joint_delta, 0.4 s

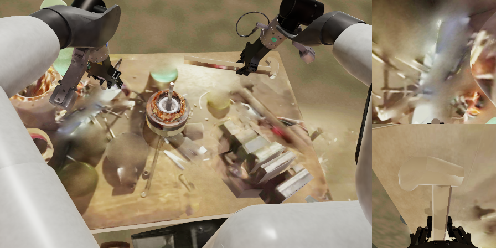R joints 81 3 -126 -16 -128 -10 -59, 630 -121 17, 18 23 -96, -98 12 -16, 25. L joints -86 32 113 -55 83 -58 5, 564 263 13, 16 -7 -98, 40 91 0, 14. Camera 12 188 689, 52 -16 -84, -9 -99 13

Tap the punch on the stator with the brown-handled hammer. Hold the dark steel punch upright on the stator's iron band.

R518515502462501485509475 L489508497483489489486486
